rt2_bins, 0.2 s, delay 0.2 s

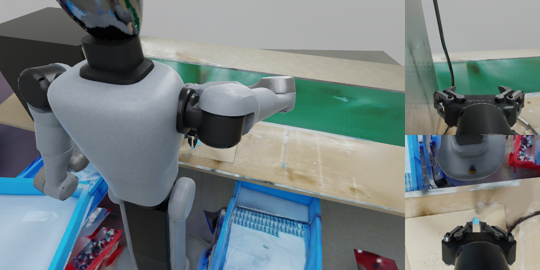R 365 -19 40, 0 1 -100, 10 99 1, 16. L 541 226 188, 95 -13 -29, -14 -99 -1, 102. Camera -384 -290 862, 70 21 -68, 28 -96 0

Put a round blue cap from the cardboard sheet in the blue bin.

0 99 91 132 128 128 128 228 128 128 128 128 128 128 0
